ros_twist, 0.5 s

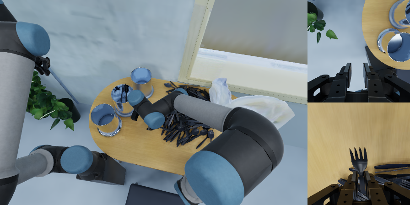R 229 -33 77, -8 -35 -93, 97 -24 0, 11. L 300 439 442, -2 0 -100, -18 -98 0, 20. Camera -109 -30 975, 48 2 -88, 5 -100 1

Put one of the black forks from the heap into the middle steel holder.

right_twist: {linear: {x: 0.086, y: 0.126, z: 0.129}, angular: {x: 0.62, y: -0.24, z: -0.14}}
right_gripper: {position: 0.000}
left_twist: {linear: {x: 0.000, y: 0.000, z: 0.000}, angular: {x: 0.00, y: 0.00, z: 0.00}}
left_gripper: {position: 0.020}
